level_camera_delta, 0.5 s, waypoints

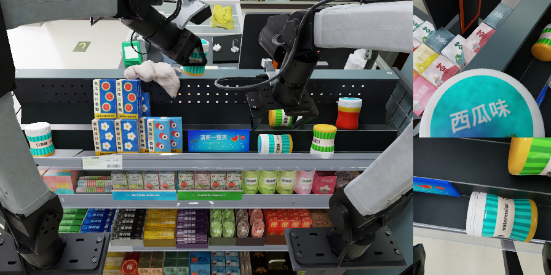R 157 440 494, -8 99 13, 99 7 13, 94. L -22 340 614, 59 70 40, 60 -5 -80, 48. Camera 551, 1 70 71, 100 -1 0

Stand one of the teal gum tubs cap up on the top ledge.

R513501497500517493500 L562494516512508491490
